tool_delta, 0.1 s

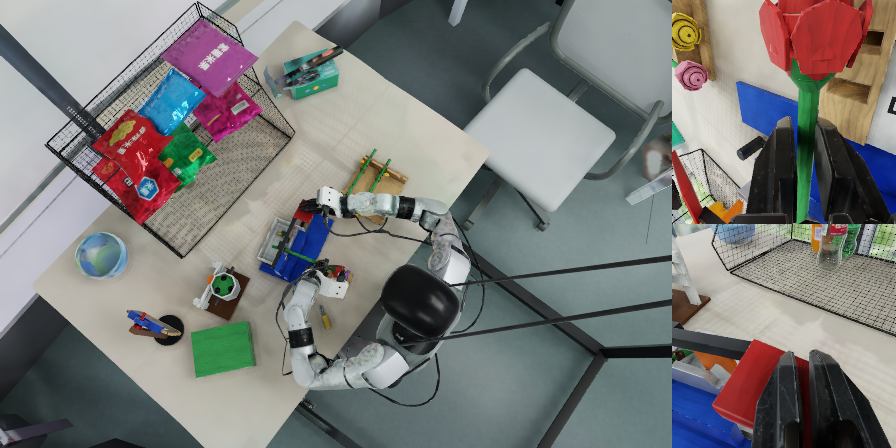R -85 1208 406, -96 28 5, 6 0 100, 8. L -33 1261 255, 23 77 60, -30 64 -71, 9. Camera 1331, 0 96 28, 100 0 0

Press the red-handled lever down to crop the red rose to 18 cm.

R476495503501495501499 L500500500500500500491
